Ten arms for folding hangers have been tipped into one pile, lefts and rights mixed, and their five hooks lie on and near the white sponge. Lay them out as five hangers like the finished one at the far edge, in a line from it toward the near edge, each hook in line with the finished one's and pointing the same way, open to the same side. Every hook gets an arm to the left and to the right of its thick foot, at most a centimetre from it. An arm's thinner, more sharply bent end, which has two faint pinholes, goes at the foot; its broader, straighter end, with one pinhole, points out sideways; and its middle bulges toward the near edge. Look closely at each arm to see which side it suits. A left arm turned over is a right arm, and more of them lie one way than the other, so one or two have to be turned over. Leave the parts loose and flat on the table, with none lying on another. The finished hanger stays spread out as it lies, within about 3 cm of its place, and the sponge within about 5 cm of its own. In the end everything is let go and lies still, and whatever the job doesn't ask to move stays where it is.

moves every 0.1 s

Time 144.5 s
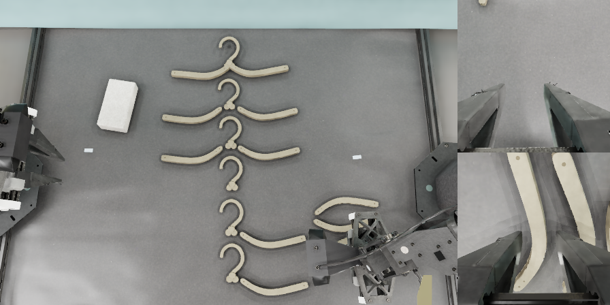C574 R564705256499600500497500600025 L437663289557582499497501400029

R501500500500500499474
R500499500500500500474
R499499500500500500488
R500500500500500500490
R499499500500500500490
R500500500500500500490
R499486500
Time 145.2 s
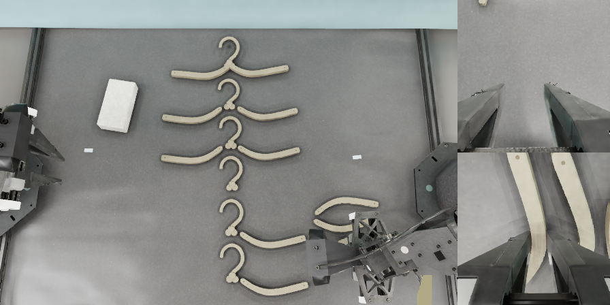C574 R564705256500600500497500600010 L437663289557582499497501400029

R499472500
R493463501498501504490
R486461501496501507490
R469464509492504517490 L504499500500501498500
R455468516488507526490 L507500500501501497500
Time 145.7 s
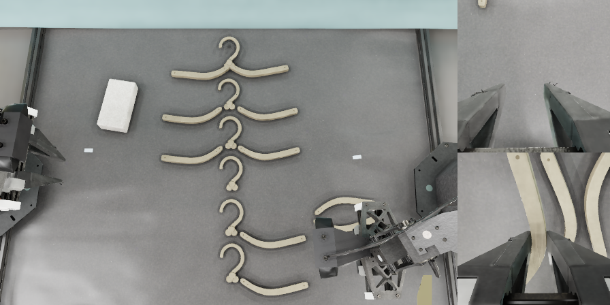C574 R559691258489599495500505600010 L438662289558581499497501400029

R441471525487508537490 L522499500501502490500
R438474531489508542490 L536500498502503484500
R435475533493507546490 L551502498503504477500
R434474533497507547490 L560503497504505472500
R434473533501506548490 L565502496505505469500
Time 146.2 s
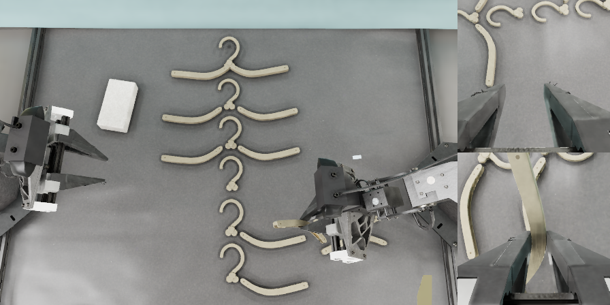C574 R532682271431571487501519598010 L458659288582557499493507400029

R436474534504506547490 L566502496505504468500
R438474535507506547490 L565501495506503468500
R439474535509506547490 L565500493507504467500
R446475531509506541490 L560499494506503471500
R452475526509506537490 L557494495505501473500
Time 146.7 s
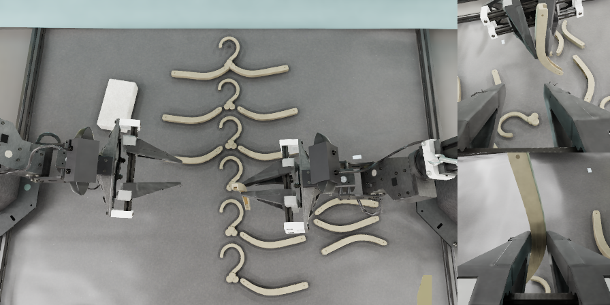C574 R506674284401515498500508600010 L486660287599515499496519402029

R468480517506504525490 L544494496504501482500
R481485509504502515490 L533494496502501489500
R490489505502501508490 L523495496501501495500
R494492502501501505490 L517496498
R496492503501501503490 L511496498
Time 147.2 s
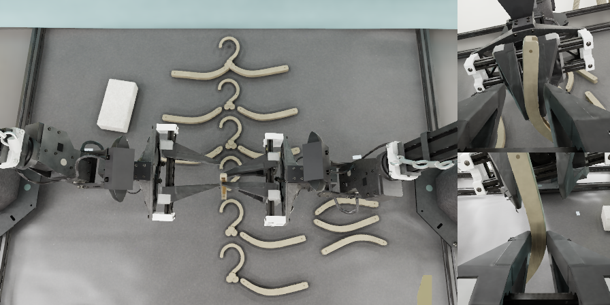C574 R500671287400500501501505600010 L500660287600504499498521402029

R497493502 L507495498
R497492502 L503495497
R497492502500500503490 L500495498
R498493502 L499495498
R499494501 L498495498
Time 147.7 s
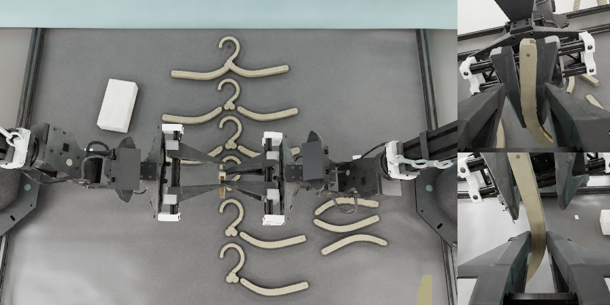C574 R499670287400498501501504600010 L501660287600503499498521402029

R499496500 L498496498
R500497500 L498495498
R500497500 L498495498
R500497500 L498495498
R500498500 L498496499
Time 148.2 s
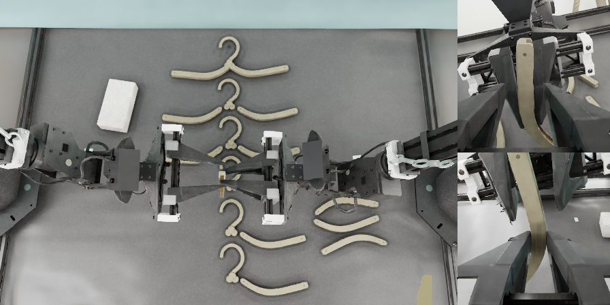C574 R499670287400498501501504600010 L501659286600503499498522402029

L499498499
hold
hold
hold
L499501500500500500470
L499502500500500500470
